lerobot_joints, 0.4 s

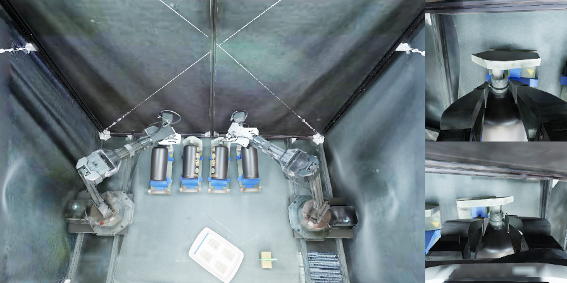R joints -40 28 -14 -23 88 53, 342 -177 125, 20 -40 -89, 0 -91 41, 24. L joints 46 13 9 22 74 -55, 321 254 127, 20 32 -93, 7 -95 -31, 24. Camera -227 -1 1260, 45 0 -89, 2 -100 1
{"right_j1.pos": -40.0, "right_j2.pos": 27.9, "right_j3.pos": -14.3, "right_j4.pos": -23.4, "right_j5.pos": 87.6, "right_j6.pos": 52.8, "right_grip.pos": 39, "left_j1.pos": 45.7, "left_j2.pos": 13.1, "left_j3.pos": 8.9, "left_j4.pos": 22.2, "left_j5.pos": 74.2, "left_j6.pos": -54.8, "left_grip.pos": 39}

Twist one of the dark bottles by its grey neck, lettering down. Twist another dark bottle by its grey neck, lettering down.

{"right_j1.pos": -37.2, "right_j2.pos": 34.2, "right_j3.pos": -22.9, "right_j4.pos": -29.2, "right_j5.pos": 98.3, "right_j6.pos": 54.4, "right_grip.pos": 25, "left_j1.pos": 41.5, "left_j2.pos": 20.3, "left_j3.pos": 1.1, "left_j4.pos": 28.5, "left_j5.pos": 85.9, "left_j6.pos": -58.7, "left_grip.pos": 26}
